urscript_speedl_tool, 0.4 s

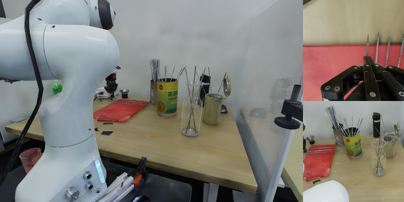R -282 316 1087, 0 100 0, 37 1 93, 3. Camera 386, 0 31 95, 100 0 0

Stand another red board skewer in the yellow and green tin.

speedl(in_tool([-0.044, -0.002, -0.104, -0.16, 0.18, 0.17]), a=5)
rq_move(255)
